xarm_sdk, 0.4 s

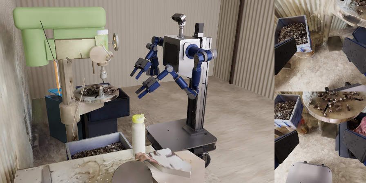R 440 -97 107, 66 9 -74, 15 -99 1, 86. L 514 194 52, 77 -14 -62, -18 -98 0, 86. Base. Camera 1144 1791 702, -34 -88 -34, -93 36 0
right.set_servo_cartesian([439.5, -96.5, 107.0, 179.3, -42.0, 9.0])
right.set_gripper_position(850)
left.set_servo_cartesian([513.7, 194.2, 51.9, -179.5, -51.9, -11.0])
left.set_gripper_position(850)
base.move(0.0, 0.0, 0.0)

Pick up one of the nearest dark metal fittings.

right.set_servo_cartesian([439.6, -96.4, 106.8, 179.2, -42.0, 9.0])
left.set_servo_cartesian([513.6, 194.2, 51.8, -179.5, -51.9, -11.1])
base.move(18.0, -8.0, 0.0)
